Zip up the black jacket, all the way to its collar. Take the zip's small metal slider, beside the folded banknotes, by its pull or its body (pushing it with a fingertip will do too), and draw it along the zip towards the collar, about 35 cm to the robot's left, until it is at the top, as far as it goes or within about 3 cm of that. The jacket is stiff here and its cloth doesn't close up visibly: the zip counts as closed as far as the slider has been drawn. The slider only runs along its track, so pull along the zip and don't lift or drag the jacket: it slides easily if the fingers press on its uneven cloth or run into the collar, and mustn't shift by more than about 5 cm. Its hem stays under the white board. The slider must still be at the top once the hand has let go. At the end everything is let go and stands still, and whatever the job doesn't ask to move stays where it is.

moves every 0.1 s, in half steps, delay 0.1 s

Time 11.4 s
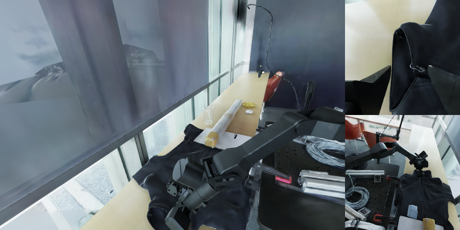C524 R484616326436576509541525587071

R508468498
R508466498
R506470497
R509470496500500500517
R513472494500500500517
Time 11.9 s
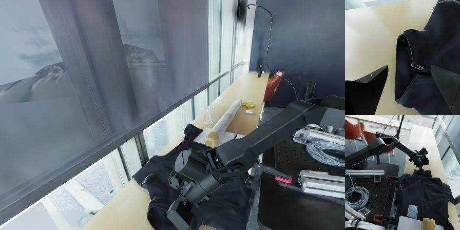C524 R486610325436576508541526587077

R515470495500500500509
R515470495
R513470494
R512472495
R506482497
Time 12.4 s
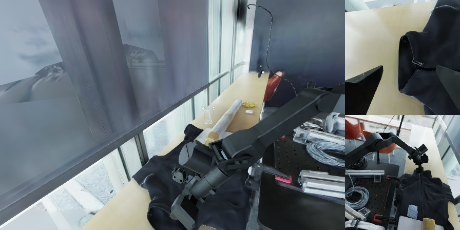C524 R489603323436576508541526587086

R503492499
hold
hold
R497494501
R499494502
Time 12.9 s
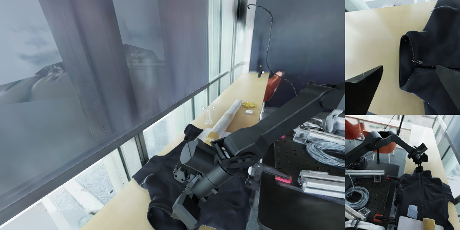C524 R490603323436576508541526587086

R497494501
hold
hold
hold
hold
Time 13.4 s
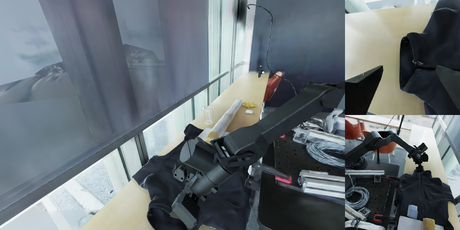C524 R490602323435576508541526587086

hold
hold
hold
hold
hold
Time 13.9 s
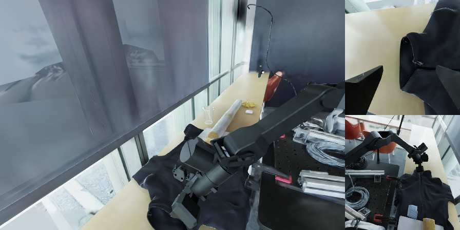C524 R490602323435576508541526587086

hold
hold
hold
hold
hold
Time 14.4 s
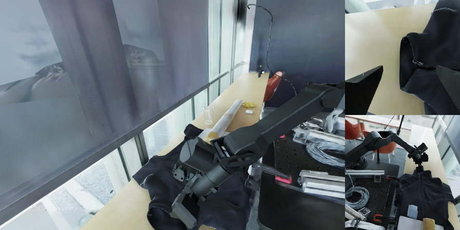C524 R490602323436576508541526587086

done
